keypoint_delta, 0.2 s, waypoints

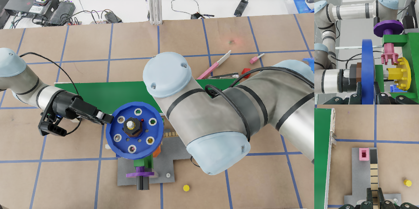R 75 569 165, 24 97 -3, 6 -5 -100, 10. L -150 508 181, 92 -10 -38, 11 99 1, 19. Camera 807, -4 91 41, 100 5 0

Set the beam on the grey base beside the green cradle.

R501503493500499501500501521 L500500500498481500502518500
